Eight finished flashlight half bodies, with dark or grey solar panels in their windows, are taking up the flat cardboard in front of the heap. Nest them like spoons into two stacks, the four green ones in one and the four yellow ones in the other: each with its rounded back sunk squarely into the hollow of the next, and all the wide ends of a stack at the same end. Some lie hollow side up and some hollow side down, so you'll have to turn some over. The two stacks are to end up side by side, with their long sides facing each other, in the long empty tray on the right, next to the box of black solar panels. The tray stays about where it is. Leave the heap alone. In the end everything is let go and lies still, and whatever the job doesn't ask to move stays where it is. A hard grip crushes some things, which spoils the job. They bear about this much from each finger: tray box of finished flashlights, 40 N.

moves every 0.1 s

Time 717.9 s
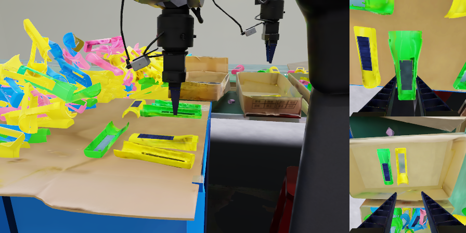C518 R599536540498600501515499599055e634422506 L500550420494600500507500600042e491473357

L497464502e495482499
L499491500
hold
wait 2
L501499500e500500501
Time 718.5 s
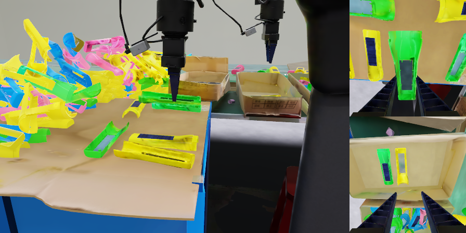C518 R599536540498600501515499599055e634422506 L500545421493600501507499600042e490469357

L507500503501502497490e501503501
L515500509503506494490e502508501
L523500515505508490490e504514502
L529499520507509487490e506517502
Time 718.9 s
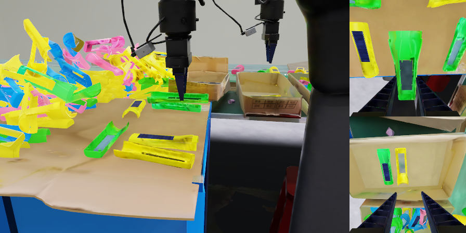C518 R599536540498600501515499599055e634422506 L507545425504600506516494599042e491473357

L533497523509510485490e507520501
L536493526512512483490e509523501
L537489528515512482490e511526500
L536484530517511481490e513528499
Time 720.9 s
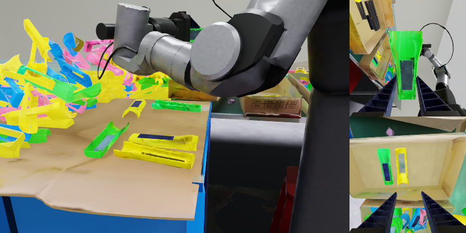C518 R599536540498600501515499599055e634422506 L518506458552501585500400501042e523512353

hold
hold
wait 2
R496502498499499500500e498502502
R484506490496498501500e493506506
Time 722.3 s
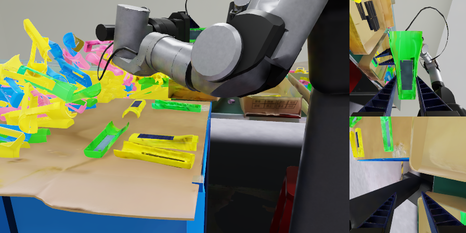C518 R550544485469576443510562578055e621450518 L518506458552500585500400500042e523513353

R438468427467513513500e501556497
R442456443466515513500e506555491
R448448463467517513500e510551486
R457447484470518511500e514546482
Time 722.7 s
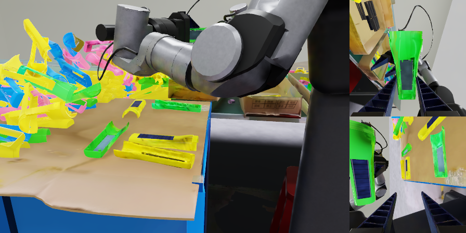C518 R527525463444535425508592537055e623472514 L518506458552500585500400500042e523513353

R465449501473518510500e516540480
R474455513476517509500e516533479
R483465519481515507500e514525481
R490475519486511505500e512518485
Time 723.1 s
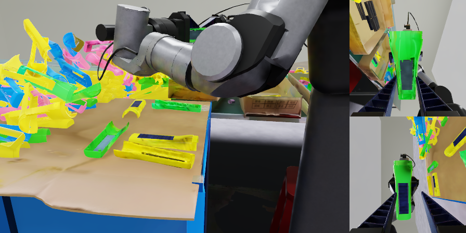C518 R517508467425505434501600505055e629484507 L518506458552500585500400500042e523513353

R495485513492507503500e507510491
R498495506497503501500e503504496
hold
hold
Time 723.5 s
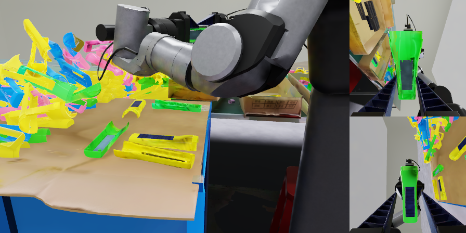C518 R516505470423500437500600500055e630487504 L518506458552500585500400500042e523513353

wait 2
R497501494e499506497
R490503480e495517490
R484500471499500499500e492525484
R485496476e492521486
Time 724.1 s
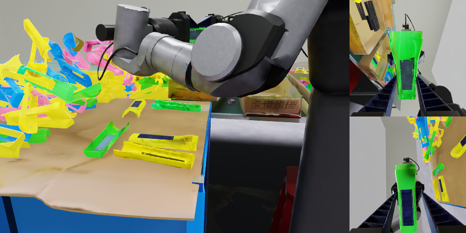C518 R512507462423501437502600500055e628493500 L518506458552500585500400500042e523513353

R492495490e496509494
R498498498
hold
hold
hold
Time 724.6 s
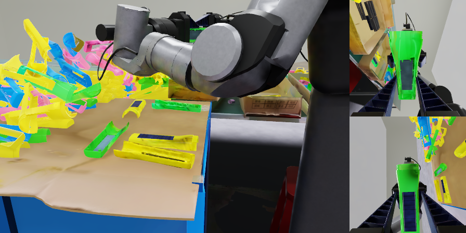C518 R511506460422501437501600500055e627495499 L518506458552500585500400500042e523513353

R500499500500500501470
R500499500500500501470
R500500500500500500481
R500500500500500500485
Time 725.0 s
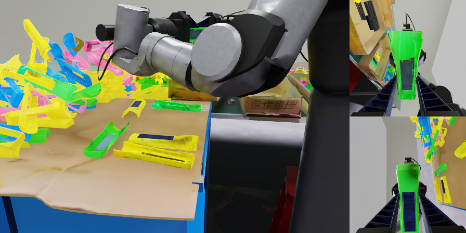C518 R511506460422501437501600500041e627495499 L518506458552500585500400500042e523513353

R500500500500500500485
R500500500500500500485
L500500500500500500524
L500500500500500500524
L500500500500500500517
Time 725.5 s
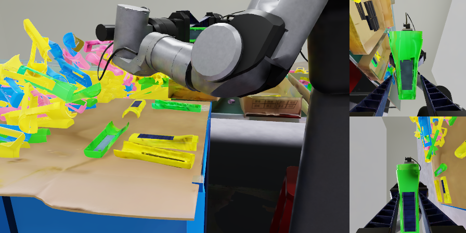C518 R511506460422501437501600500041e627495499 L518506458552500585500400500063e523513353

Le497498496
Le497498496
hold
hold
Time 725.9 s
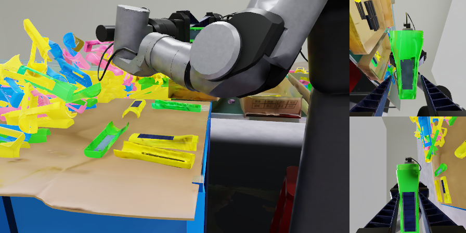C518 R511506460422501437501600500041e628495499 L518506458552500585499400500064e522512352

hold
R502500500501500500490e502500499
R508501500505499502490e506499498
R516504500511497503490e511498496
R524507501516496504490e517497494
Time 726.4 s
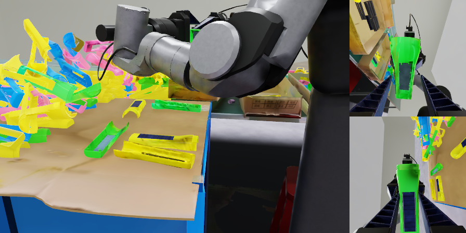C518 R515507460424506435498599511041e631495498 L518506458552500585499400500064e522512352

R530511504520496504490e522496491
R536518508525496502490e526494489
R541524515529496500490e528492487
R545530522532495497490e529489486
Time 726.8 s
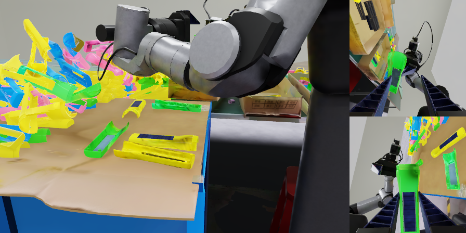C518 R531517465429530437495588548041e641492493 L518506458552500585499400500064e522512352

R549534531534496494490e529487486
R554535540535497490490e530484484
R559533547536498487490e529482484
R562527553535498484490e527481484
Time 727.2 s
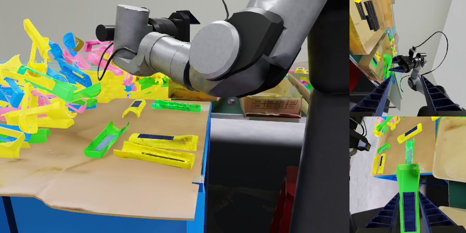C518 R554531483440569460503553585041e653485487 L518506458552500585499400500064e522512352

R564519555532500482490e524480485
R562510554530501483490e522481485
R558502549526501484490e518482486
R549497541521501485490e514485489
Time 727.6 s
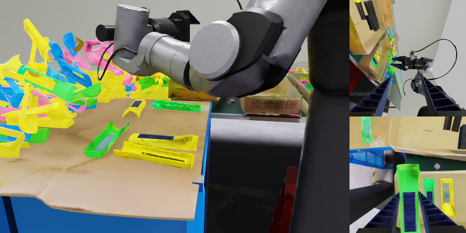C518 R579535505460591493512513598041e661478482 L518506458552500585499400500064e522512352

R537495530516501489490e509488493
R522495517509501494490e506493495
R510498506503501497490e502497498
R502499502
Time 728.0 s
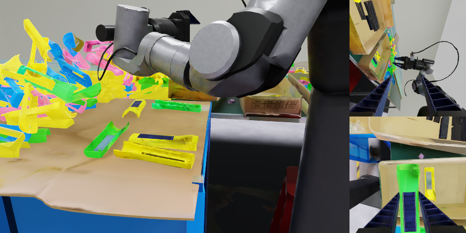C518 R587534511467594504514500599041e663475480 L518506458552500585499400500064e522512352

hold
hold
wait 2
R500507504e499505498
R499524515501502502490e496516493
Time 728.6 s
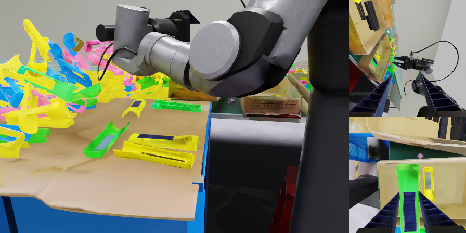C518 R587536513467594506515499599041e662477479 L518506458552500585499400500064e522512352

R499549522500504504490e492529486
R502570518499503502490e487537483
R504580506498500499490e483539483
R502573494497497497490e482533485
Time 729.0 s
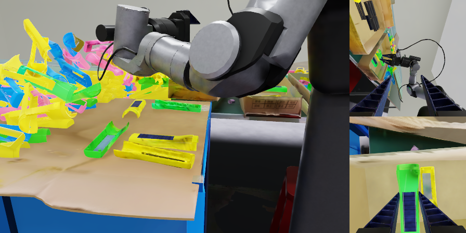C518 R588563519466594507516499599041e658490473 L518506458552500585499400500064e522512352

R501550490498497497490e487521491
R499521494e495508496
R499505497
hold
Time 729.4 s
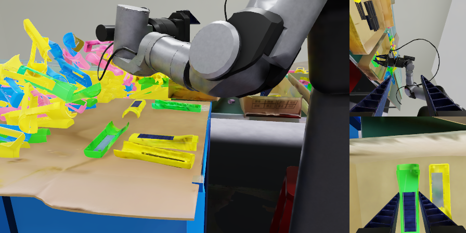C518 R588572518468595505514500599041e655495471 L518506458552500585499400500064e522512352

hold
hold
R500500500500500501516
R500500500500500500516
R501500500500500500512
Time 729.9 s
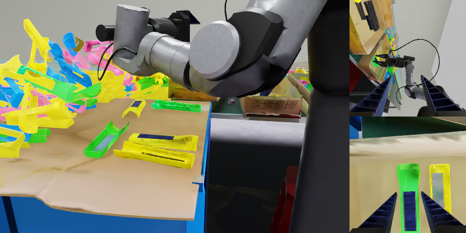C518 R588572517468594505514500599054e655495471 L518506458552500585499400500064e522512352

hold
hold
hold
hold
R499491502e501498503
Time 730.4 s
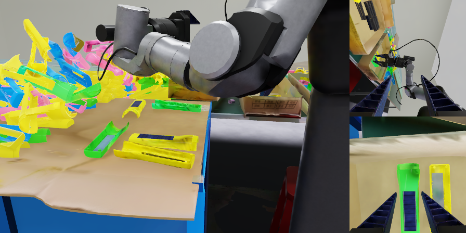C518 R588571517467594505514500599055e655494472 L518506458552500585499400500064e522512352

R498469505499502501500e503493507
R497446506e505487512
R499435504e507484513
R501441499502498499500e506484511
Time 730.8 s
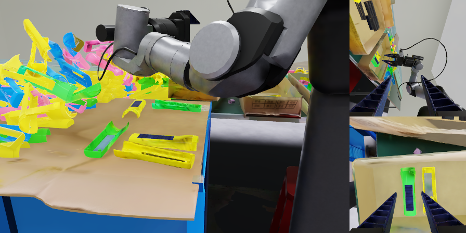C518 R587551518467594504515501599055e657490475 L518506458552500585499400500064e522512352

R503461497502498499500e504489507
R502484499e502495502
R501497500
hold
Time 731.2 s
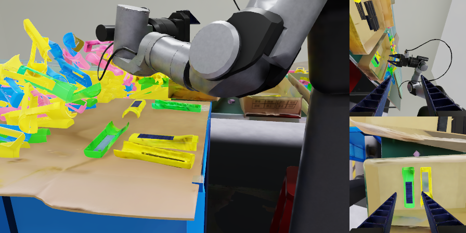C518 R588544517467594505514500599055e658487477 L518506458552500585499400500064e522512352

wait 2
L501501500499501501500e498499499
L506505498495503502500e494496497
L512511494489506504500e489493495
L517518490484508507500e483489493
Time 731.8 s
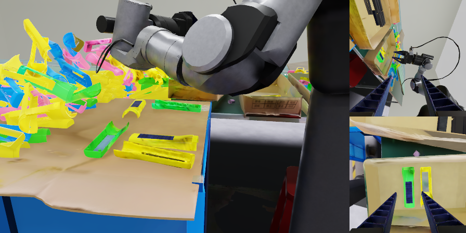C518 R588544517467594505514500599055e658487477 L521509456556511582503401511064e518510350

L519524485480510509500e479485491
L517531478475510511500e475480490
L511535471472508513500e473476488
L504539463470505514500e473473487
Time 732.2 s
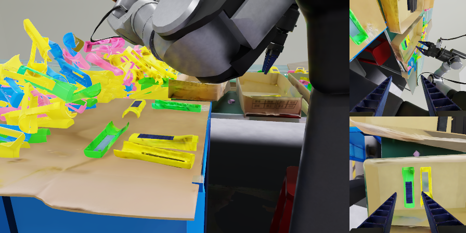C518 R588544517467594505514500599055e658487477 L526523446560548564520413546064e508501346

L496540456468502516500e474470486
L486539451468499518500e475467486
L477534447469496519500e477466486
L470529444471493519500e481465485
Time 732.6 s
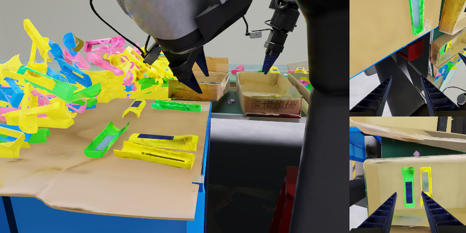C518 R588544517467594505514500599055e658487477 L518538426541584535534450580064e499488340

L466522444474491519500e484465485
L464516446477489519500e487467486
L465509450480489518500e490470487
L469504456484490516500e493474489
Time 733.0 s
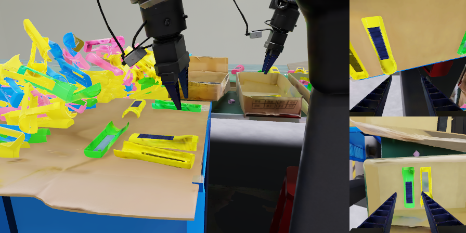C518 R588544517467594505514500599055e658487477 L503544404513599510527487596064e494475334

L474501464488491514500e496478490
L481499473492493510500e497484492
L489499484495496506500e499490495
L495499493498499502500e499496499
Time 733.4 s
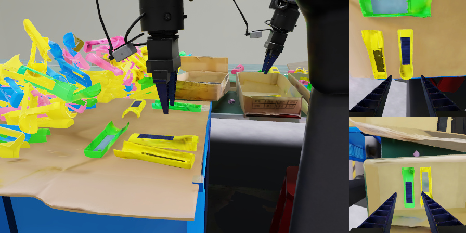C518 R588544517467594505514500599055e658487477 L497544395500600500519500598064e493469331

L499500498
hold
hold
hold
L498520502500499500500e502511502
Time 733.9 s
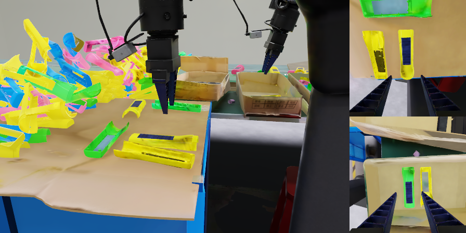C518 R588544517467594505514500599055e658487477 L496545395500600500519500598064e493470331

L499559502e508530505
L505570498e511535505
L508540494e507519502
L502510499
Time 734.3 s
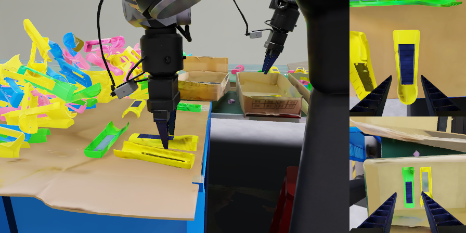C518 R588544517467594505514500599055e658487477 L496564394500600500518500598064e496479332

hold
hold
hold
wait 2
L500499500500500501461
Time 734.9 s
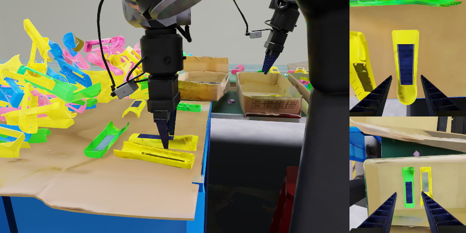C518 R588544517467594505514500599055e658487477 L496564395500600500518500598057e496479332

L500499500500500501461
L501500500500500500475
L500500499500500500485
L500500499500500500485
L500500500500500500485
L499481501e496491500
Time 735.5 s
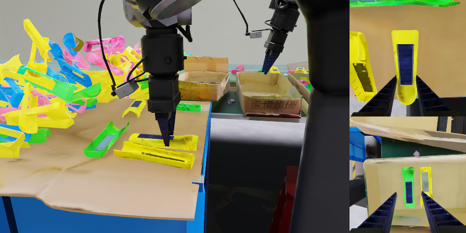C518 R588544517467594505514500599055e658487477 L497563395500600500518500598041e496478332

L499448501e491475497
L497439501e491470497
L497466502e495483498
L500492500
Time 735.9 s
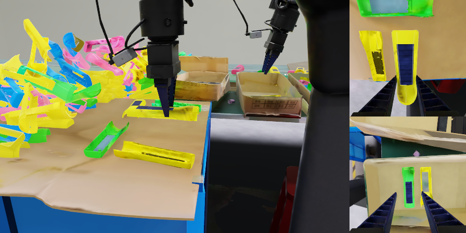C518 R588544517467594505514500599055e658487477 L497547395500600500519500598041e493471331

hold
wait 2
L502500502500501499490e500502502
L507500510503503496490e501506504
L516500523507506492490e502513507
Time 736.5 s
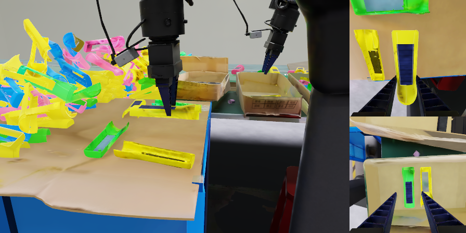C518 R588544517467594505514500599055e658487477 L499547398504600503522496597041e493473332

L524499534510508488490e504519510
L531496542514510485490e506525513
L534492549518511484490e509529513
L537486553522511482490e512532515
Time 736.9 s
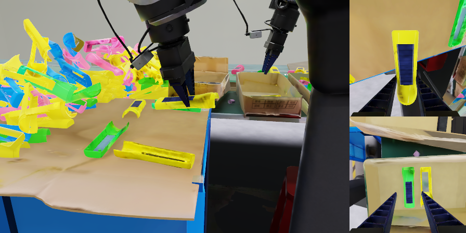C518 R588544517467594505514500599055e658487477 L512544415527594522534469589041e496483337

L537479556525511481490e515534516
L532472557528509481490e519535516
L526465556531506481490e522535516
L518460551532502481490e525533514
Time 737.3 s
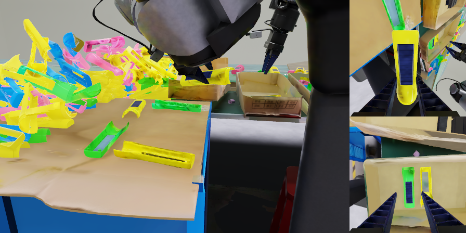C518 R588544517467594505514500599055e658487477 L525531438554567551531428561041e504496344

L508458545532499483490e527531514
L499458539531496485490e528529514
L491461532529493486490e528525513
L484466524526491488490e527521511
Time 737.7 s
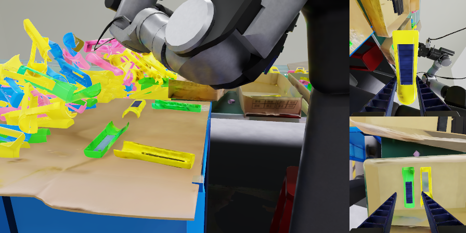C518 R588544517467594505514500599055e658487477 L525514453561526575512404524041e515507350

L481472517522490490490e525517509
L481478512518490492490e521514507
L484486507513492494490e516510505
L489493504507495496490e510505503
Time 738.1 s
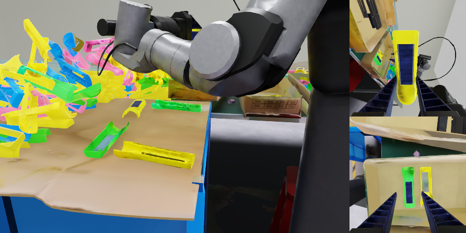C518 R588544517467594505514500599055e658487477 L519506458553502585502400502041e522512353

L495497502503497498490e504502501
L498498501
hold
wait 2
R492502495496502503500e497505500
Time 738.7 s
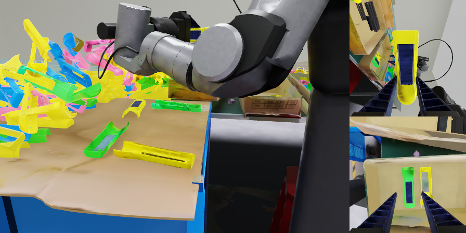C518 R587544517467594504515501599055e656489477 L518506458552500586500400500041e523513353

R469504481486509511500e487518499
R438503462472516521500e473534497
R409492446458519528500e458545496
R392471437448518530500e444548496
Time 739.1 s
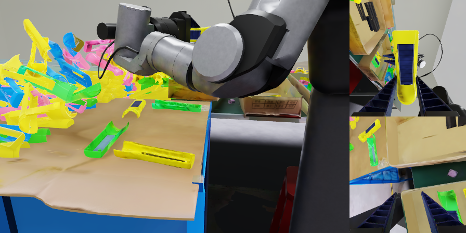C518 R558541499437573474528553580055e644501476 L518506458552500586500400500041e523513353

R389447434443512529500e434544495
R400429436442504526500e430536493
R421424445447497521500e434526493
R445433459459494514500e446516493
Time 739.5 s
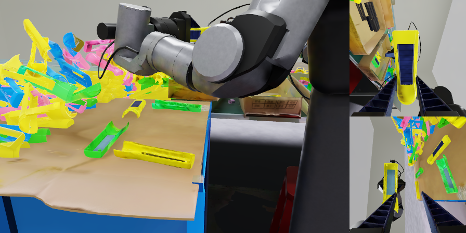C518 R522513474420513441505599515055e619515473 L518506458552500586500400500041e523513353

R469457476475495508500e466508495
R488482491490497504500e486502498
R497497499
hold
